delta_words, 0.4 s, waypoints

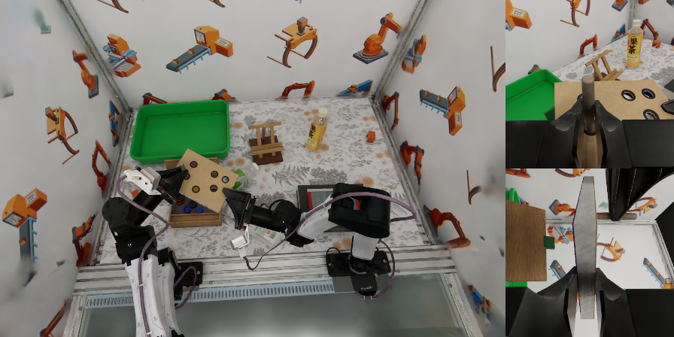R -98 733 364, -95 -20 23, 15 -96 -22, 17. L -214 654 399, 60 -15 78, 80 10 -60, 11. Camera 950, -2 85 52, 100 2 0

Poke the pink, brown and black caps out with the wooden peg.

R left 1 down 12 away 4 tipnear 1 cw 1 tipright 2 close 17 L right 5 up 30 near 7 tipaway 2 cw 1 tipleft 1 close 7
